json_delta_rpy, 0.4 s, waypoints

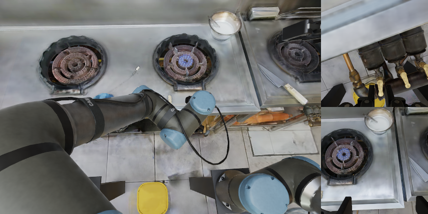R 376 -377 430, 49 -2 -87, -3 -100 0, 88. L 262 -144 -5, 0 0 -100, -34 -94 0, 17. Camera 70 -1 766, 37 -4 -93, -5 -100 2

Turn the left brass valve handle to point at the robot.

{"left": {"position": {"x": 1.0, "y": -1.1, "z": 22.7}, "rotation": {"roll": -0.1, "pitch": 0.0, "yaw": 0.0}, "grip": 0.97}}
